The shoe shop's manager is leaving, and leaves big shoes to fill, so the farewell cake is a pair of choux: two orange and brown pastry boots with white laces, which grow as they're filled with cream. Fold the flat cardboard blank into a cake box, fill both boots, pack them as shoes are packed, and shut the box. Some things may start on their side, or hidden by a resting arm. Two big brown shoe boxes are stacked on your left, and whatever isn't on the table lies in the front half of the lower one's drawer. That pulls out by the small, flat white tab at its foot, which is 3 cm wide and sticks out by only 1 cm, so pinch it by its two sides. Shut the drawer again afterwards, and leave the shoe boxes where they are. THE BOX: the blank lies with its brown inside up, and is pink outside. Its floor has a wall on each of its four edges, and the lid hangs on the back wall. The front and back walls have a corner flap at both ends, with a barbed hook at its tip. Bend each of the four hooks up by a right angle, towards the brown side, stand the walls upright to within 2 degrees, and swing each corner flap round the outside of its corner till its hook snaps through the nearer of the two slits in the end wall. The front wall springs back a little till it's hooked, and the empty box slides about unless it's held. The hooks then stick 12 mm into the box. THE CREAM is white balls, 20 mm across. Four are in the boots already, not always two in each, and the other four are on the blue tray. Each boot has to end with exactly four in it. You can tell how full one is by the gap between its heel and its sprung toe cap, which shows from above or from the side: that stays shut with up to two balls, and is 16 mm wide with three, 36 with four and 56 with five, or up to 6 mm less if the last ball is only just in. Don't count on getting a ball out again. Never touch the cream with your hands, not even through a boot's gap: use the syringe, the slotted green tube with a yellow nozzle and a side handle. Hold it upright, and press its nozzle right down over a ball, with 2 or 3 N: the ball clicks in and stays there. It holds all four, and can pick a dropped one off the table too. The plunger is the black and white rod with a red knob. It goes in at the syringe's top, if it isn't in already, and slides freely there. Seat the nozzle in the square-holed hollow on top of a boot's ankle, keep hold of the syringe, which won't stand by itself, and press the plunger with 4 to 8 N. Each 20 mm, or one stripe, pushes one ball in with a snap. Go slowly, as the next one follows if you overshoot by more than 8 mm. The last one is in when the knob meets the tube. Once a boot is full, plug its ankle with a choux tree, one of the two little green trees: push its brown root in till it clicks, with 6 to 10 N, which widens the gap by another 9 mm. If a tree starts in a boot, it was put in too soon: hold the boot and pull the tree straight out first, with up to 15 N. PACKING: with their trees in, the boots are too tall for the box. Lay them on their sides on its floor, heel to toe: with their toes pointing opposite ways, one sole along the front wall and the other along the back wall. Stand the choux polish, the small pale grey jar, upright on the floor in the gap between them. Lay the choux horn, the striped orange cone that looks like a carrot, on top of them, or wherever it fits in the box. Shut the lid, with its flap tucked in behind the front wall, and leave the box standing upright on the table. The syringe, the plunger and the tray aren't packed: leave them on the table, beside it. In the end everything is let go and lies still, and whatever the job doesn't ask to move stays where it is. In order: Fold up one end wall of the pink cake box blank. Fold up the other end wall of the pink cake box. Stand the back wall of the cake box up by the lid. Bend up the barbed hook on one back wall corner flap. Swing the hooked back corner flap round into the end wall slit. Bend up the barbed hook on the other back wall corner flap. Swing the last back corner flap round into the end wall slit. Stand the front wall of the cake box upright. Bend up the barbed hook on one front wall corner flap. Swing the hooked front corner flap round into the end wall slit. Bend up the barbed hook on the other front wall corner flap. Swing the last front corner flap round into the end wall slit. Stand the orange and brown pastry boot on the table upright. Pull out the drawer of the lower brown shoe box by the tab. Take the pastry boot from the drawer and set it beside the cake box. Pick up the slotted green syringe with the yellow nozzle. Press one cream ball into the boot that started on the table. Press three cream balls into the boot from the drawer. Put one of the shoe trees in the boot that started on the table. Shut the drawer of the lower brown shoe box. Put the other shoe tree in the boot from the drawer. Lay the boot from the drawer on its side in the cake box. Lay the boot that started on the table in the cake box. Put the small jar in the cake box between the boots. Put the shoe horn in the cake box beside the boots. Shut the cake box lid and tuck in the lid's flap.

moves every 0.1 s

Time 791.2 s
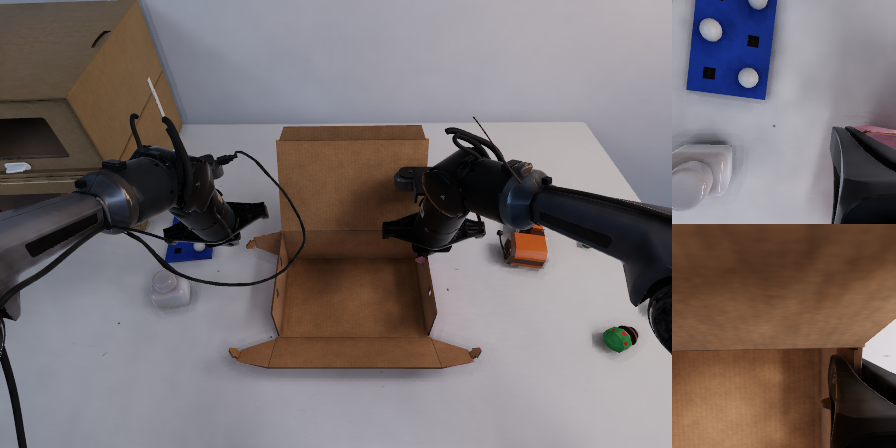C550 R534631350496595532600504501005 L462629359506592539597486518000

L495498505
L497497505
L498497505
L499496505
L499496505
L499496505
L499497505
L499497505
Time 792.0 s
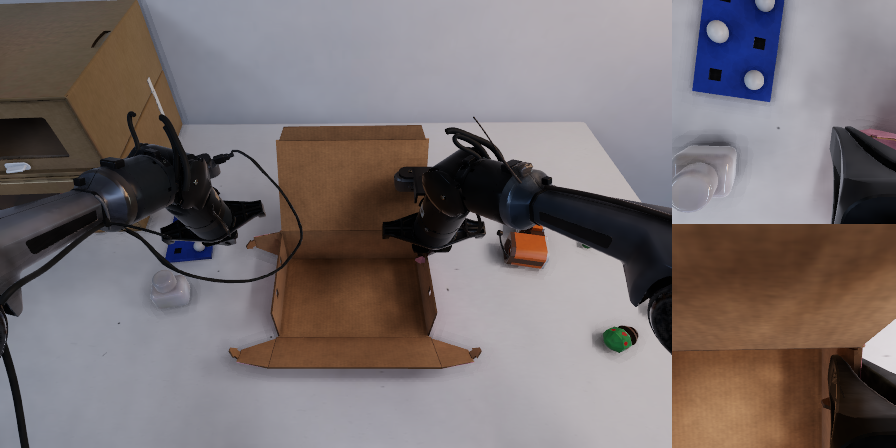C550 R534631350496595532600504501005 L461629360505592539597486520000

L499497504
L499498503
L499498503
L498498503
L499498503
L499498503
L499498503
L499498503
L499498503
L499498502
L499499501
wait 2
L501512499500498500500
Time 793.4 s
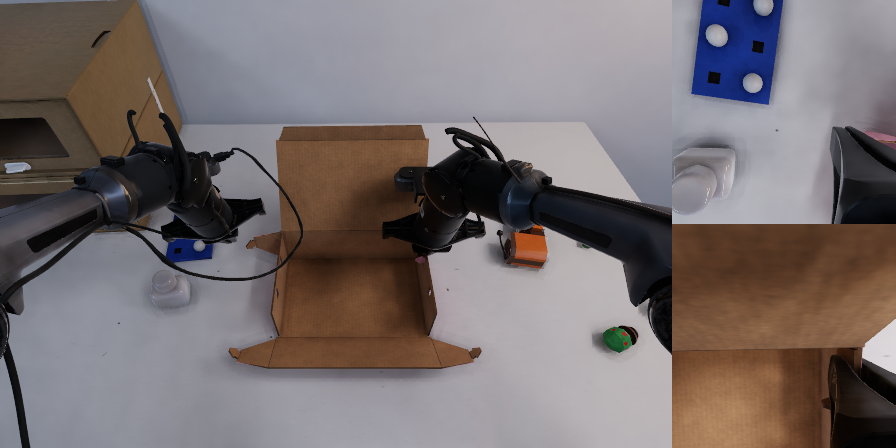C550 R534631350496595532600504501005 L461628361506592540597486520000

L503524498500497500500
L506527498500496500500
L510525498
L514514499
L516506499
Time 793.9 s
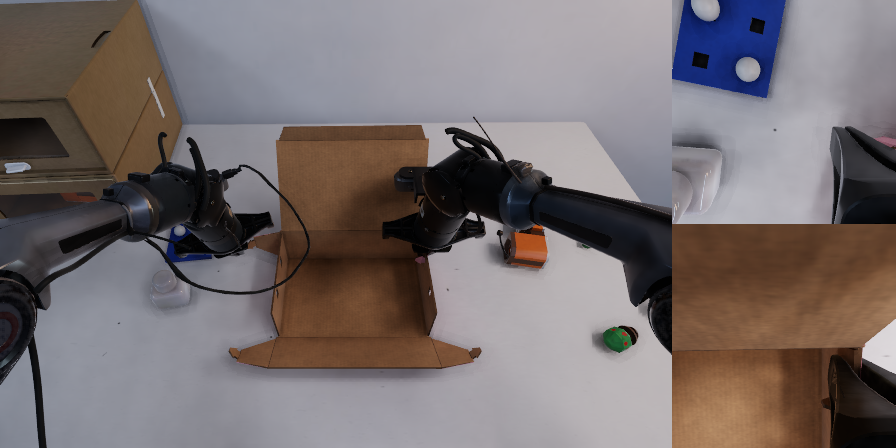C550 R534631350496595532600504501005 L463636360503592539596486525000

L517503498
L517501498
L516500499
L515500500
L502498499
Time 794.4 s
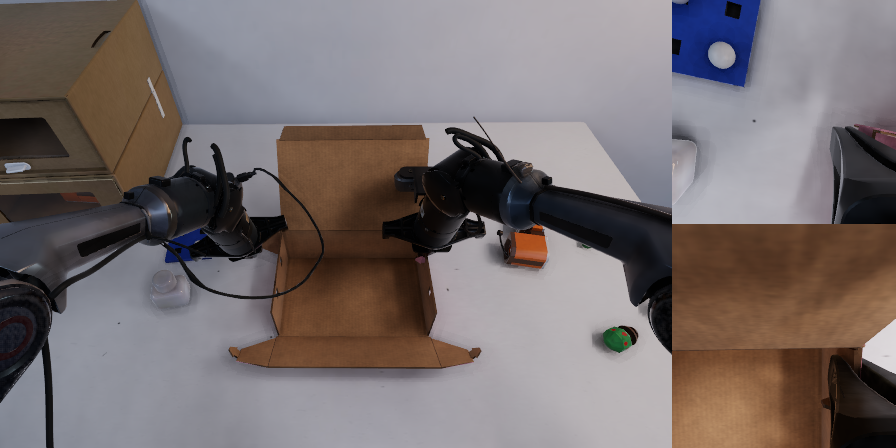C550 R534631350496595532600504501005 L468637360503592539596486525000

L490497498
L488483498
L491468497502502501500
L500465497504507503500
L507467500506512505500
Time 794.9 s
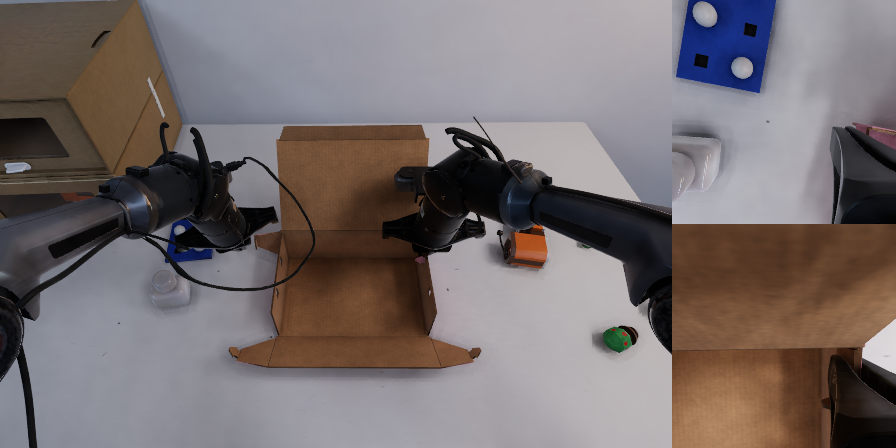C550 R534631350496595532600504501005 L465630359503591540597488522000

L512474500508517508500
L513478500509520510500
L514480501509521510500
L514482501509521510500
L514486501508521510540
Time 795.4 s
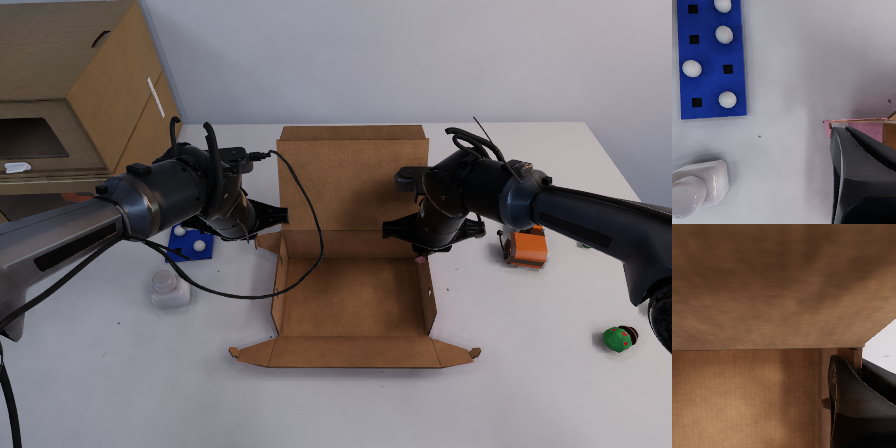C550 R534631350496595532600504501005 L471624359503588548600499496006

L514490500508522511540
L514494500507522511540
L515498500506522512540
L515502500505521512530
L515506500504521512514
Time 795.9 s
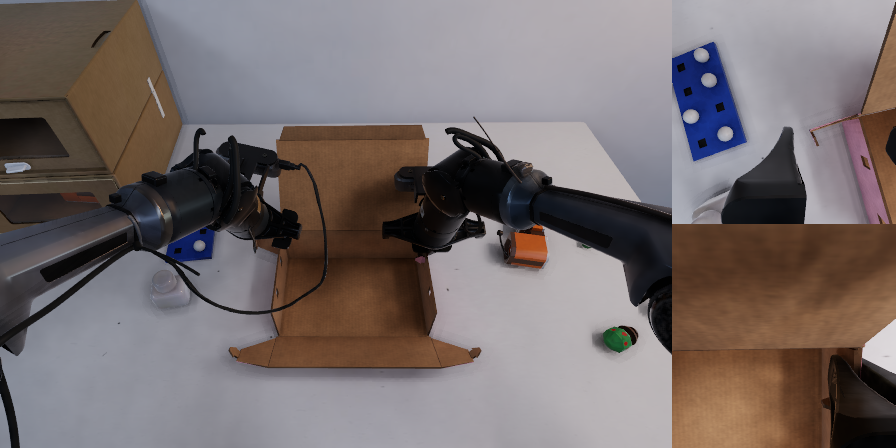C550 R534631350496595532600504501005 L476623358504585553594515470073

L514511499502520512500
L513513499501518511500
L511513498501516509500
L508509498501511506500
L508508498501510505500
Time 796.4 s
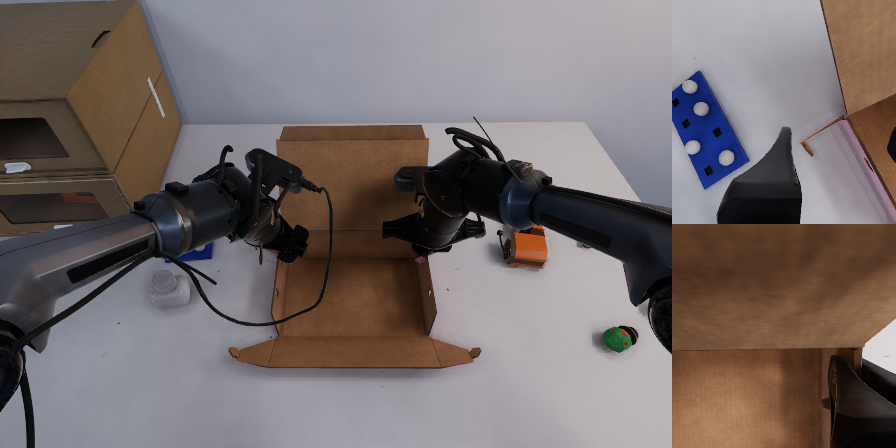C550 R534631350496595532600504501005 L480627356504585553584526452074

L508508499501509506500
L509509499500511506500
L509510498500511507500
L508508498501510505500
L507504499501507503500
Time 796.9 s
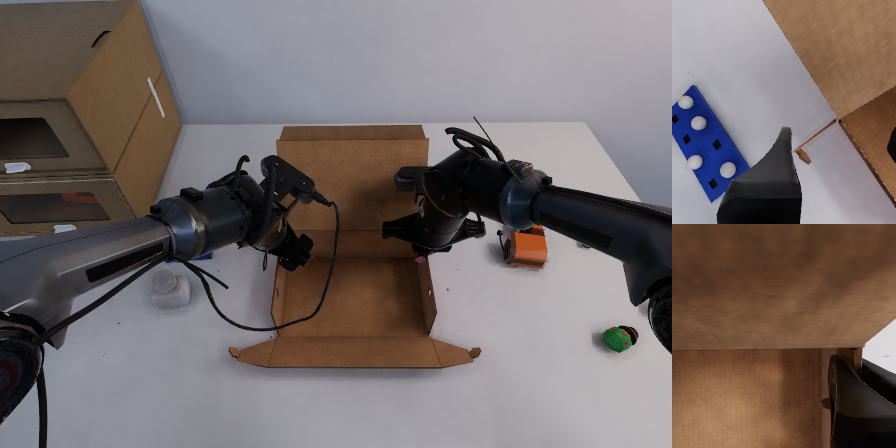C550 R534631350496595532600504501005 L481630356503585553576532444074

L505503499501504501500
L504503498500503501500
L504502498
L504502498
L504502498
L504502498
L504502498
L504502498
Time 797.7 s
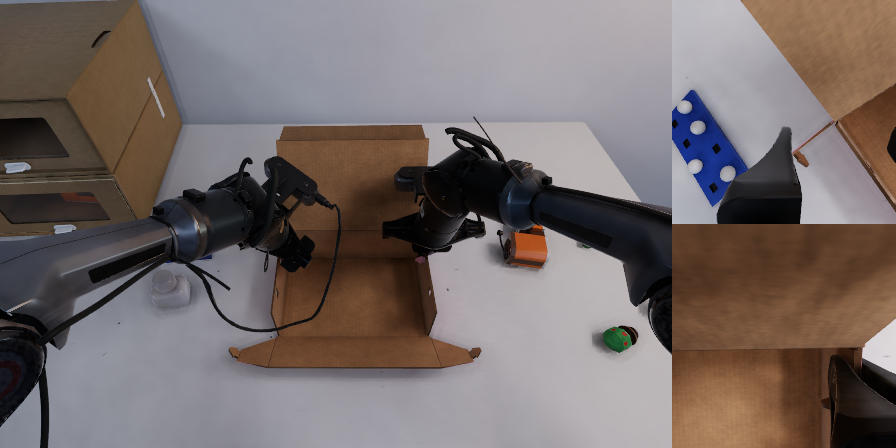C550 R534631350496595532600504501005 L482631356503585553575533442074

L502501499
hold
hold
hold
L500509504
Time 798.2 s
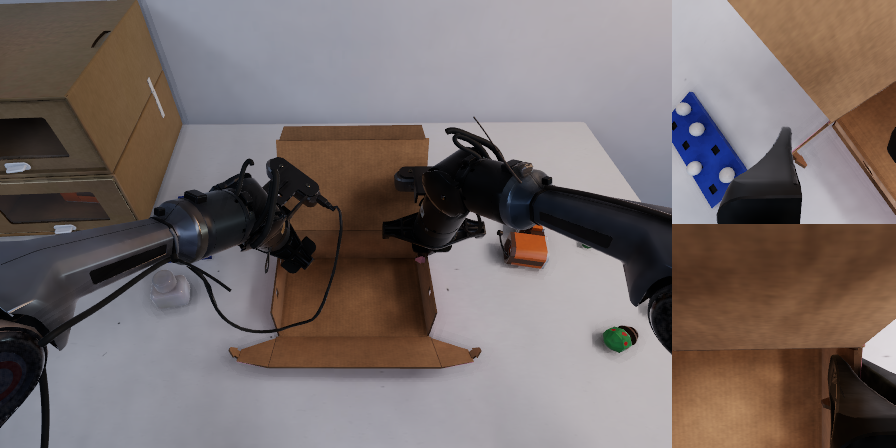C550 R534631350496595532600504501005 L483631355504585553574533441074

L501517509501501500500
L500522513
L498522514
L497514511
L497505502499497498500
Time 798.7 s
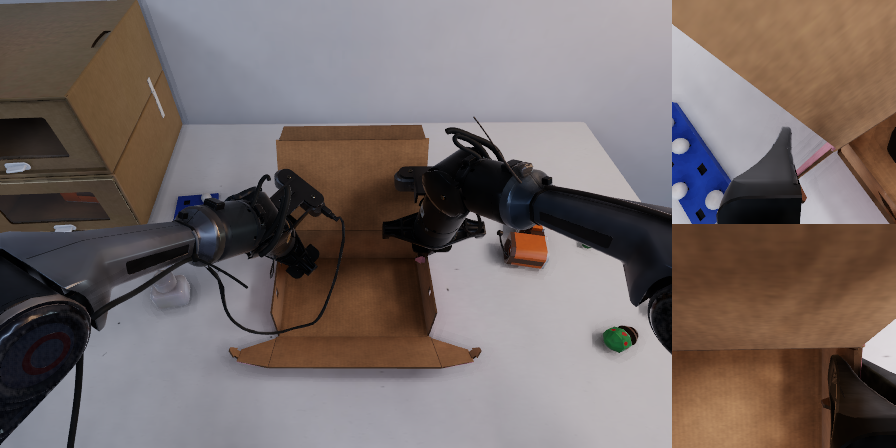C550 R534631350496595532600504501005 L483639359504585553572534440074

L496500495497494497500
L497497492495491495493
L495495490493488493493
L495494491492485493486
L495493493492484492489
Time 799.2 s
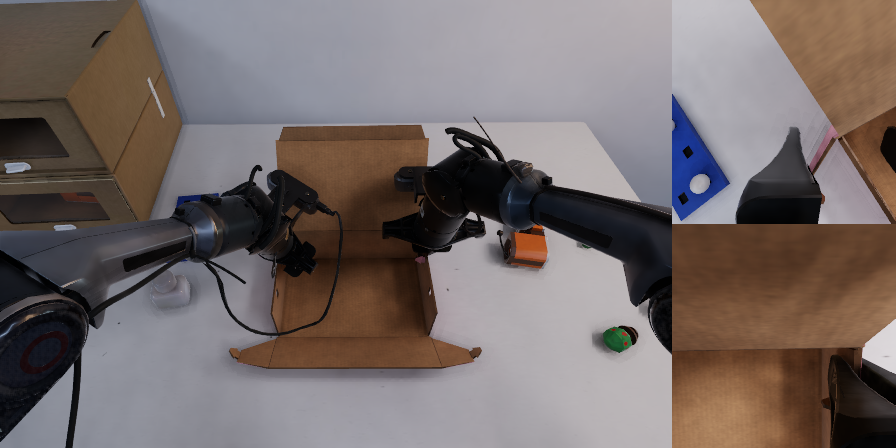C550 R534631350496595532600503502005 L483639357504588547580526446061

L496492494493484492486
L497492495494484492488
L498492495494483492486
L498493496494481492488
L499493497494479491486
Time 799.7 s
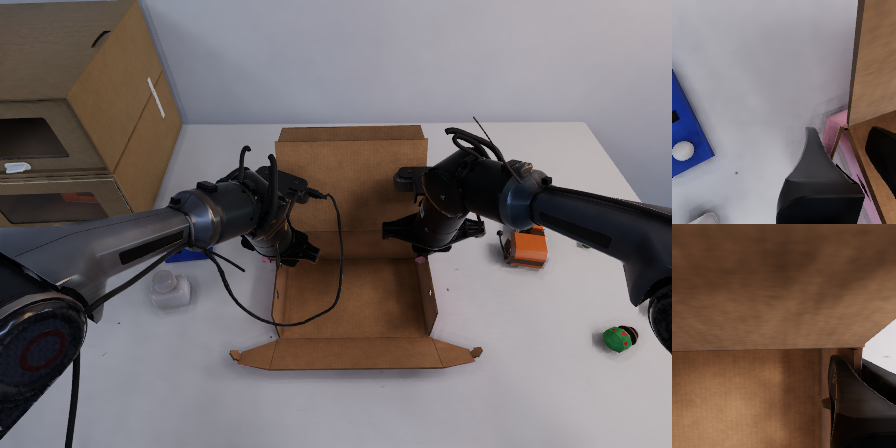C550 R534631350496595532600503502005 L482637356503591541591514462037

L499495498494478490486
L499496498494479491486
L500497498494480492486
L501498498496484493486
L502498498497488495489
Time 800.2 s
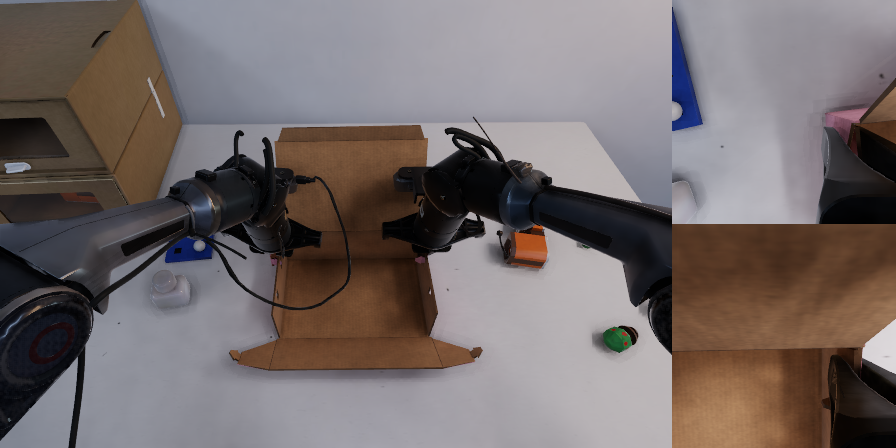C550 R534631350496595532600503502005 L482636357502593536599504484011

L502498498498491496493
L501498499498493497500
L500498498498494498500
L501498498497495499500
L500498498498497499500
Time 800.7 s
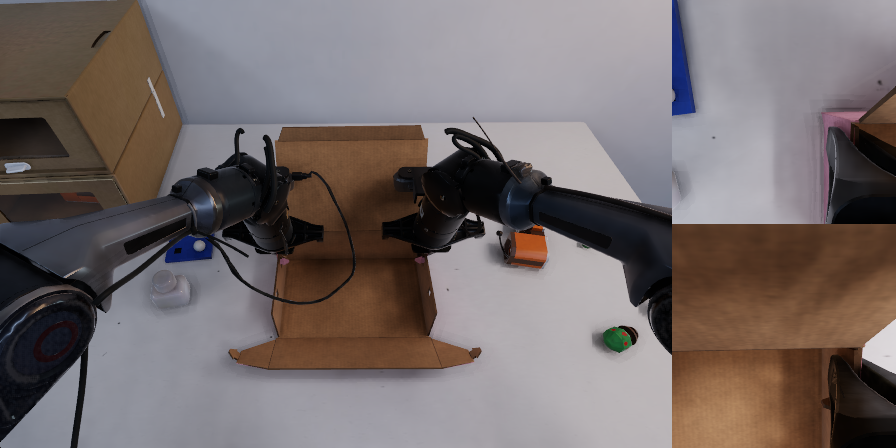C550 R534631350496595532600504502005 L482635357502593536600500493006

L501498498498498499507
L500499498
L500499497
L500498498
L500498498
L500498497
L500498498
L500498498
L500498498
L500498498
L500498498
L500498498
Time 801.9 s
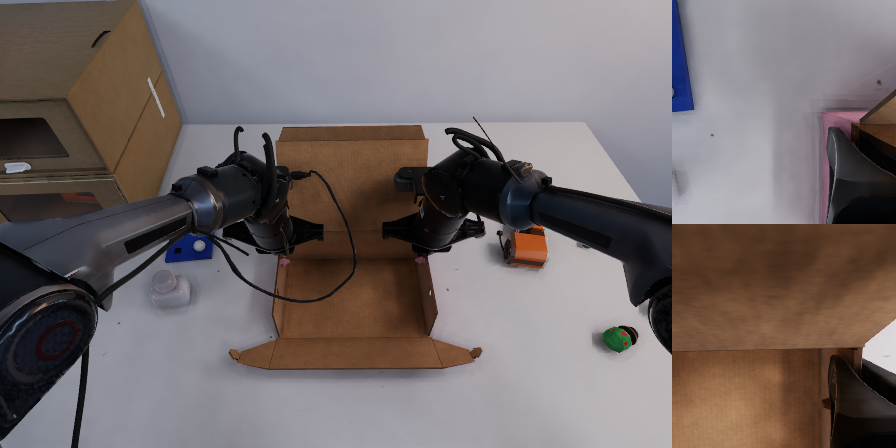C550 R534631350496595532600503502005 L482635357503594535600499495005

hold
hold
hold
L500499500500500500517
L500499500500500500517
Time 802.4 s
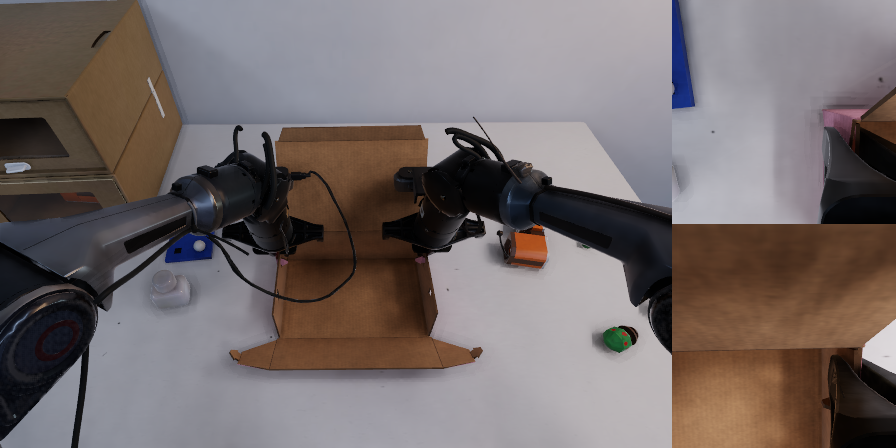C550 R534631350496595532600503502005 L482636356502594534600500495016

L500480497501500500509
L501461495
L501447492502502499500
L501442491503503499500
L502450488507509498500
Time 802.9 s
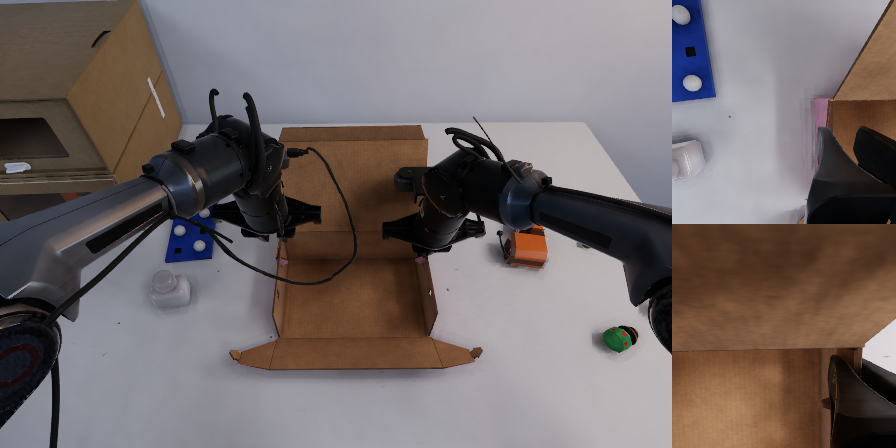C550 R534631350496595532600503502005 L482621354503594534600500492021

L504459486510515497500
L505465484511519496500
L506470484512521496500
L506474484512522496500
L506477485512522496500
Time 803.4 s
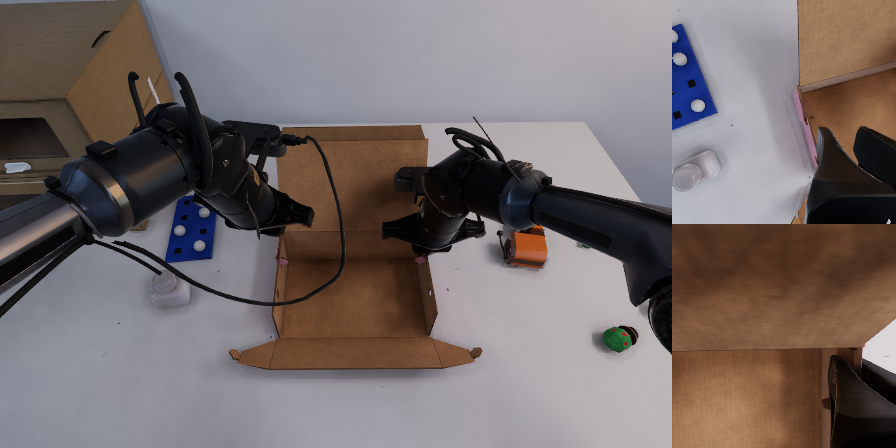C550 R534631350496595532600503502005 L484607345518589542594498465021

L506483485511522498539
L505488485510521499539
L504494484508522500524
L503499484507522501505
L503502483507522501500
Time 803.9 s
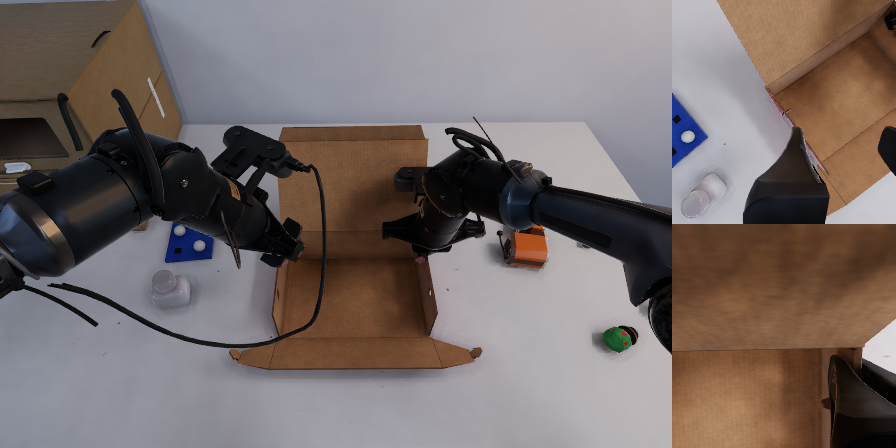C550 R534631350496595532600503502005 L488604334532585541577502436059

L503504483507522502500
L503504483507522502500
L503504484507522502500
L503506484506522502500
L503508483506522502500
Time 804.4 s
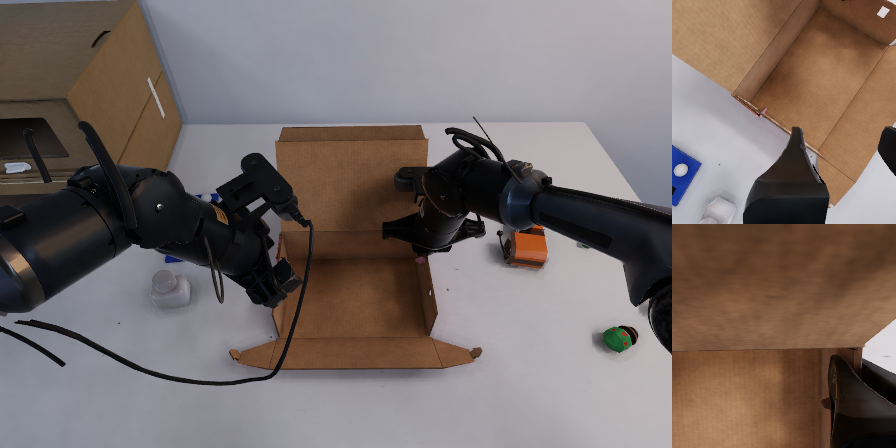C550 R534631350496595532600503502005 L489607323542585533551508414059

L502513483504521503500
L502517483502521503500
L502524483500520504500
L501530482497520505500
L500536483494518506500
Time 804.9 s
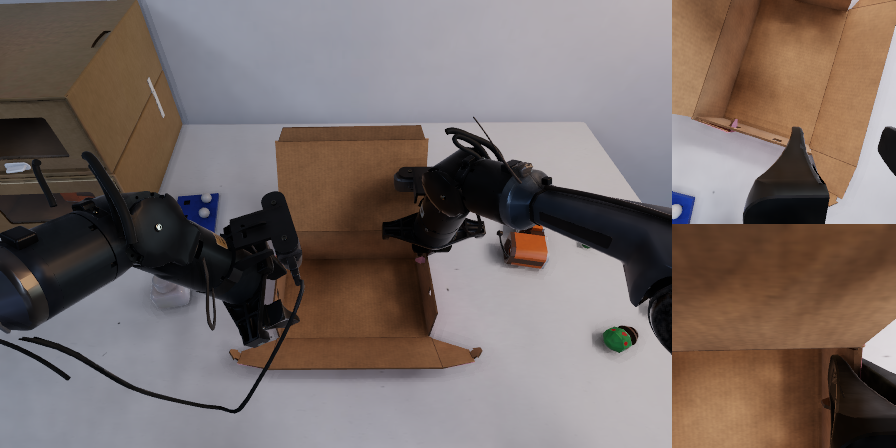C550 R534631350496595532600503502005 L489616313546587520521511403059

L500537484493516506500
L499533486493513505500
L499522491495507503500
L499519493496505502500
L498518493496505502500
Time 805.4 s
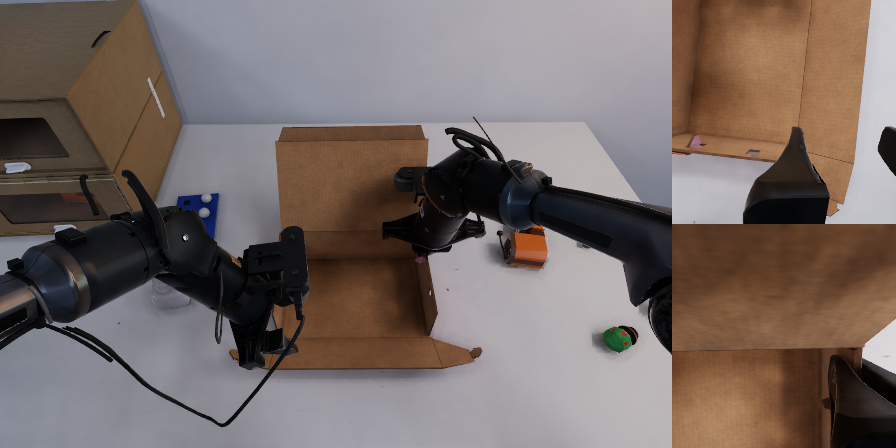C550 R534631350496595532600503502005 L489625308543590507505505400059

L498519493496505503500
L498517494496504503500
L498515494496503502500
L499514494497503502500
L499514494497503502500
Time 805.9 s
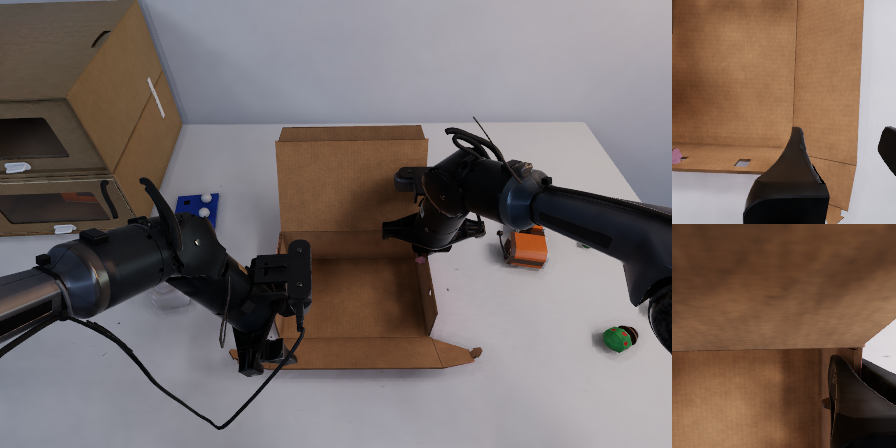C550 R534631350496595532600503502005 L489629306541591501498502400059

L499514494497503502500
L499512494497503502500
L499509495497501501500
L499507496
L499506496
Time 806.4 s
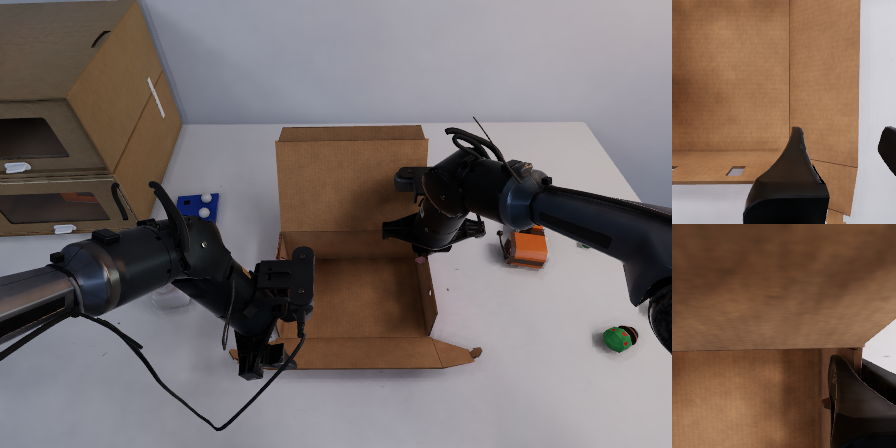C550 R534631350496595532600503502005 L489631306540591499495501400059

L499505496
L499505496
L498505497
L498505497
L499505497
L498505497
L498505497
L499505497
L499505497
L498505497
L503519495
L508533493
L512541493
L513542496
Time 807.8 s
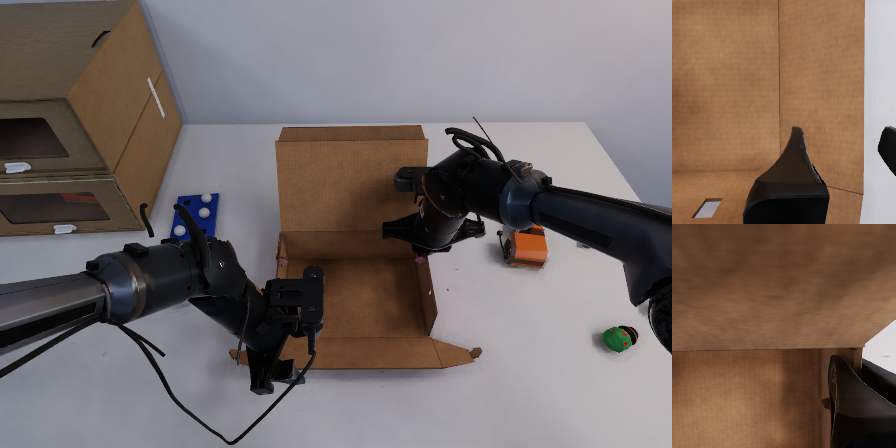C550 R534631350496595532600503502005 L492639303541591496493499400059

L508528504
L501519508
L495506507497498502500
L496493510
L496486513
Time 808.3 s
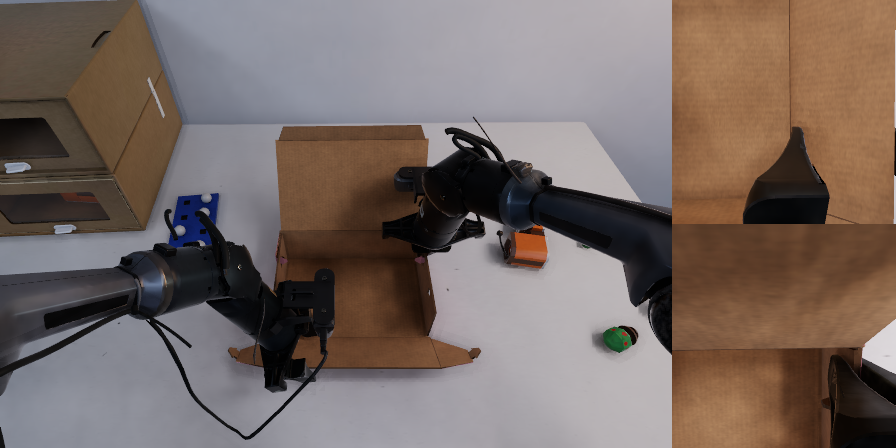C550 R534631350496595532600504501005 L494642306541591496493499400059

L496484514
L496484515
L496483517
L496488517
L496493515499498501500
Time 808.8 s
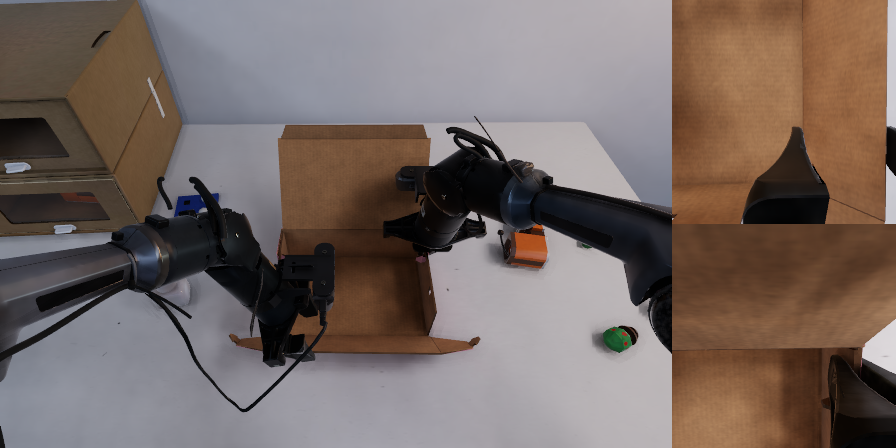C550 R534631350496595532600504500005 L494636310541591494492497400059

L496498513
L497499510
L497499509
L497499509501497501460
L497499509501497501460
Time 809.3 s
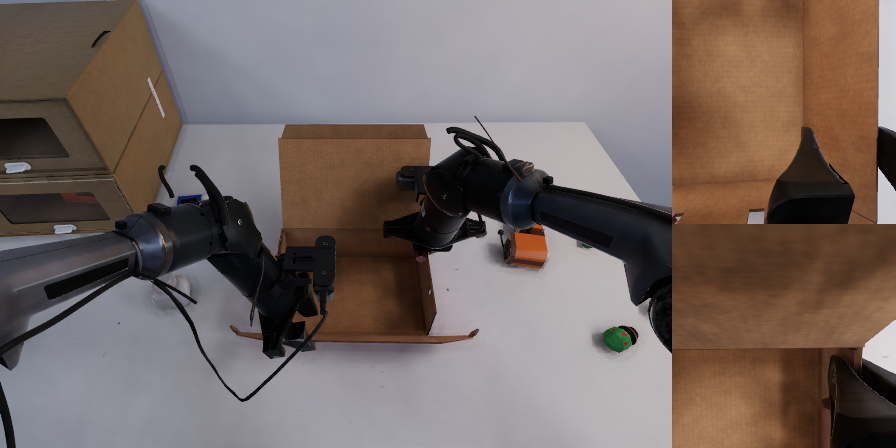C550 R534631350496594533600504500005 L494634311540591491492494401035

L497500510501497501460
L497501510502497501474
L496502508502498501490
L495505500
L495506500
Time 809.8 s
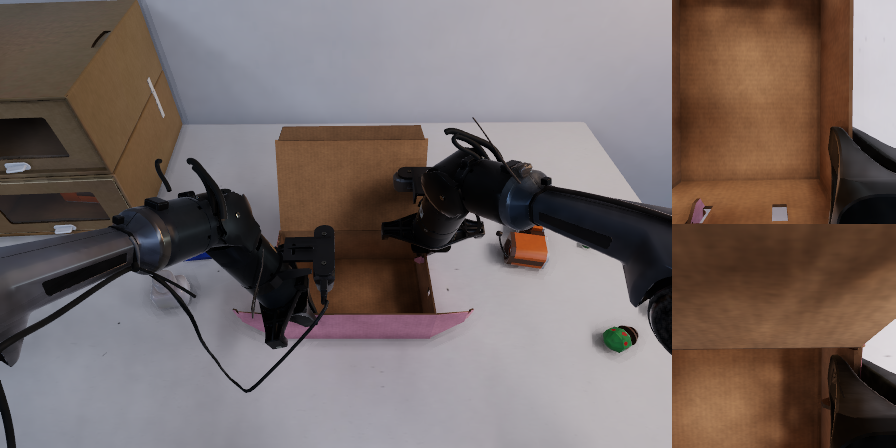C550 R534631350496595532600504502005 L495633315541591495494497400002

L495506500
L495506500
L495506500
L495506500
L496505500
L496505499
L497505499
L497505499
L497504499
L497505499
L497505499
L497504499
L497504499
L497504499
L497504499
R501500500500501500519 L499502499
R501500500500501500519 L500500500500500500498
R500485497500500500509
R498470493
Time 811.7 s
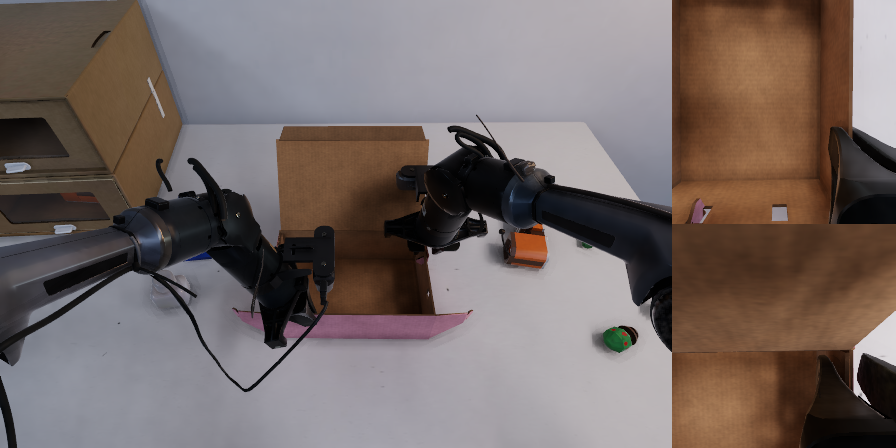C550 R535629350497595532600503501023 L494633315541591495493498400002

R497469493
R497464492
R497462490501499501500
R496468491
R501469485503495504500
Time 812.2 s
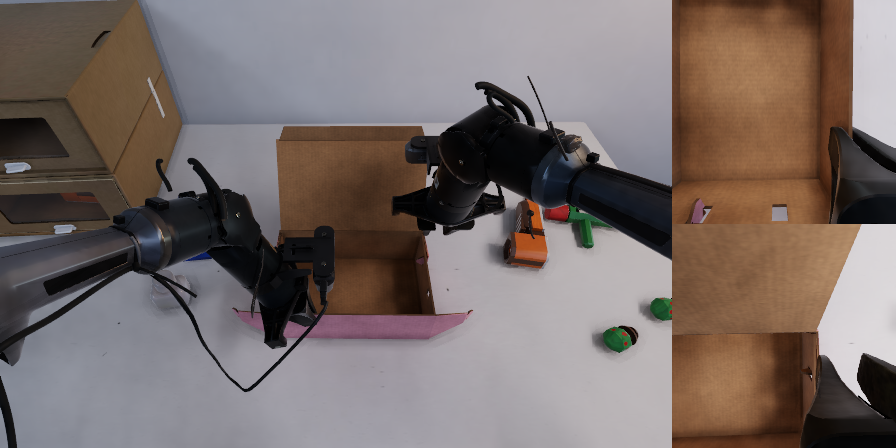C550 R536615348497594534600503501023 L494633315541591495493498400002

R507471479505491506500
R510474477505490507500
R513478476506488508500
R515481473506487508500
R510488480505489506500
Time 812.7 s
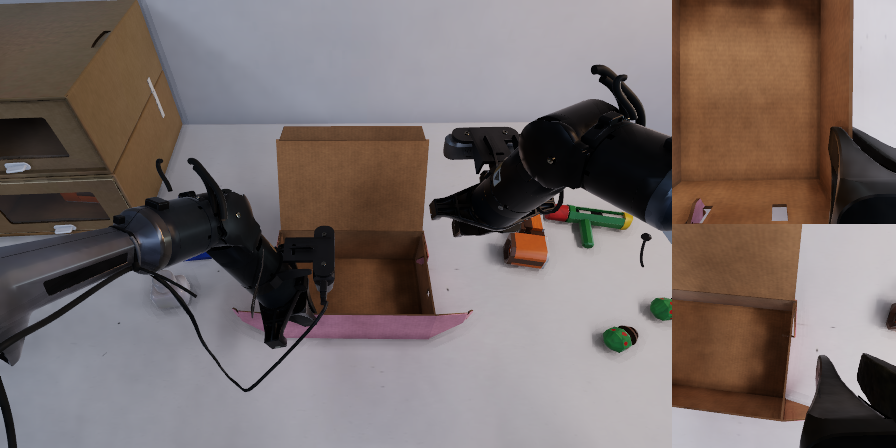C550 R544604338484591539598511515023 L494633315541591495493498400002

R509502480500490505500
R511515478497489504500
R512528477493489502477
R509532480492490501477
R507531484492491501491
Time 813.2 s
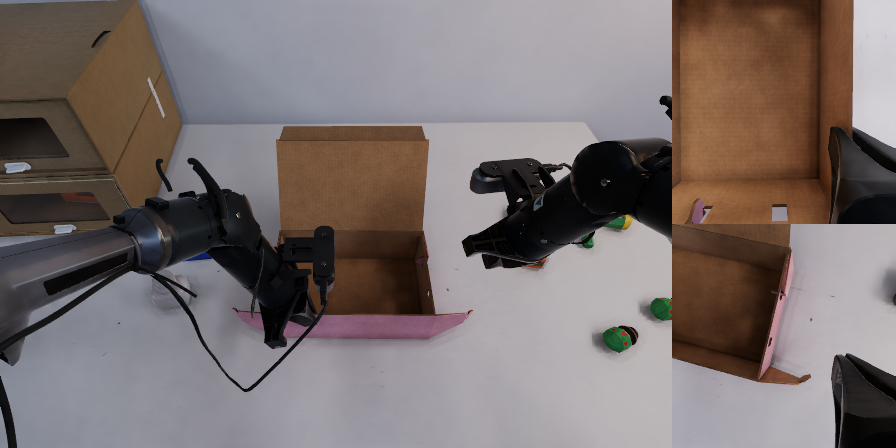C550 R551612329477593529595515527000 L494633315541591495493498400002

R503522490495494501500
R502520492495495501500
R501520493495496501500
R502522492495497501500
R501520493495497501500
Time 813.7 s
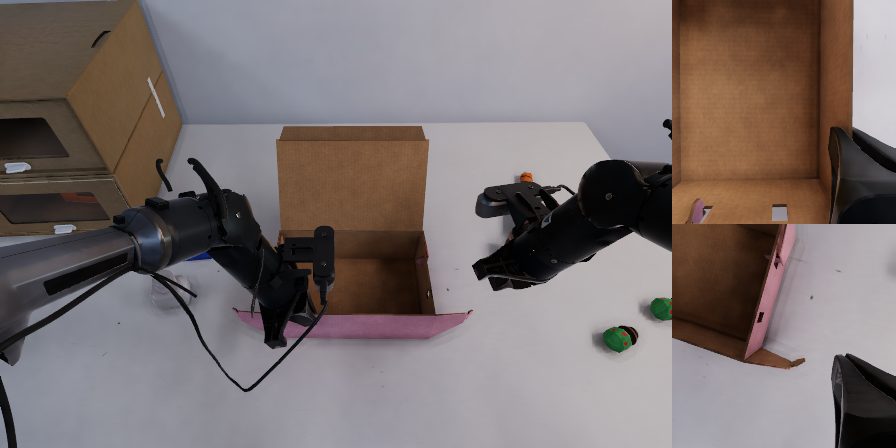C550 R554618325476594522593517532000 L494633315541591495493498400002

R500517495496498501500
R499515496497498501500
R499514496497498500500
R499513496497498500500
R499513496496498501500
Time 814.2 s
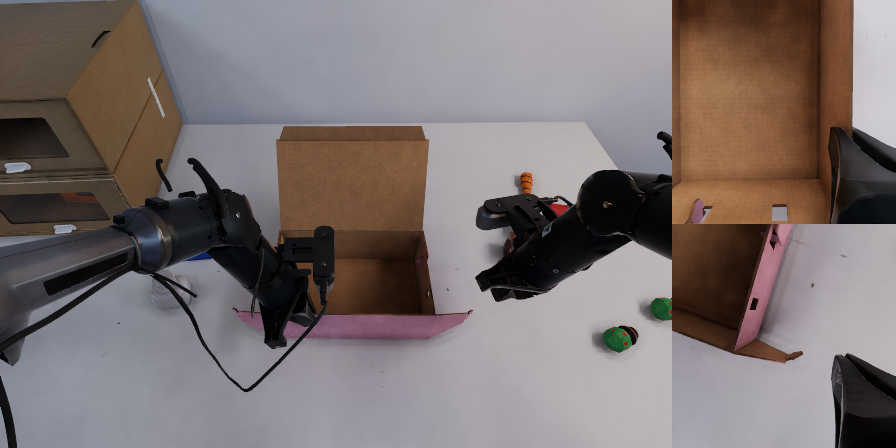C550 R555622324475595518592517534000 L494634315541591495493498400002

R499512496497499501500
R498510497
R497508498
R497507499
R497506499
R497506499
R496506499
R496506499
R496506499
R496506499
